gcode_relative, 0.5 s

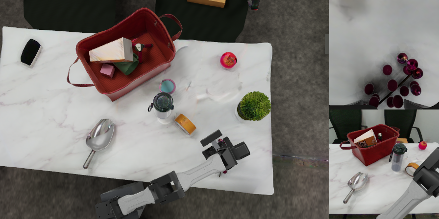R 74 -488 31, 17 -7 -98, 30 -95 12, 74. Camera 109 -229 1534, 16 -4 -99, -25 -97 0

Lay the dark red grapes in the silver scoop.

G91 G1 X0.0 Y-1.0 Z0.3 A-0.3 B0.3 C-0.3 S68.8
